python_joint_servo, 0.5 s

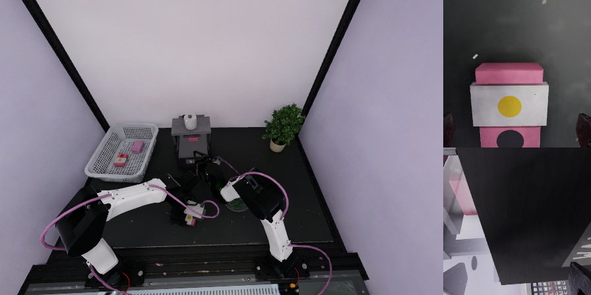R joints 40 121 57 60 10 93, 445 27 128, 86 50 -8, -8 -2 -100, 66. L joints -47 98 63 -50 10 57, 194 61 48, -7 -17 -98, -97 24 3, 80. Camera -113 -54 847, 65 -4 -76, -4 -100 2
right.servo_j([0.693, 2.113, 0.988, 1.046, 0.166, 1.615])
right.gripper.move(0.066)
left.servo_j([-0.812, 1.711, 1.100, -0.878, 0.172, 1.000])
left.gripper.move(0.080)

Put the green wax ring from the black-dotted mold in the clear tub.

right.servo_j([0.690, 2.104, 1.008, 1.097, 0.159, 1.584])
right.gripper.move(0.091)
left.servo_j([-0.823, 1.740, 1.048, -0.789, 0.182, 0.972])
